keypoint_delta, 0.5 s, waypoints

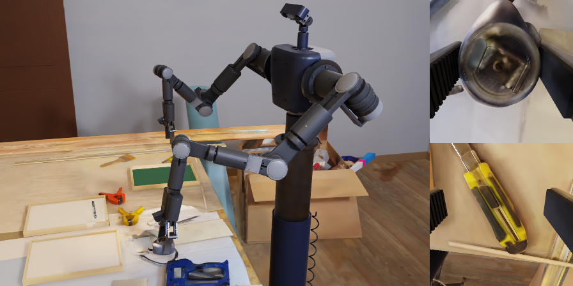R -218 773 2141, 1 100 -1, -34 2 94, 74. L -168 842 1320, -19 98 -8, -40 0 92, 55. Camera 868, 0 34 94, 100 0 0

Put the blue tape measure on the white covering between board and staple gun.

L505487501502500494497499504
